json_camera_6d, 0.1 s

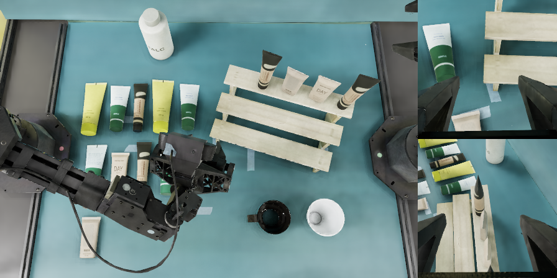R 268 -149 423, -78 -19 60, 41 -88 24, 62. L -11 7 641, 26 -61 75, 96 24 -13, 51. Camera 778, -3 -27 -96
{"right": {"position": [0.268, -0.149, 0.423], "rotation": [-0.484, -0.428, -0.763, 0.405, -0.883, 0.238], "gripper": 0.062}, "left": {"position": [-0.011, 0.007, 0.641], "rotation": [0.098, -0.754, -0.649, 0.961, 0.241, -0.134], "gripper": 0.051}}

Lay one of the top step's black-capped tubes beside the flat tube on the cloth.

{"right": {"position": [0.268, -0.149, 0.423], "rotation": [-0.485, -0.429, -0.762, 0.405, -0.882, 0.239], "gripper": 0.062}, "left": {"position": [0.025, -0.024, 0.625], "rotation": [0.067, -0.661, -0.747, 0.948, 0.275, -0.158], "gripper": 0.050}}
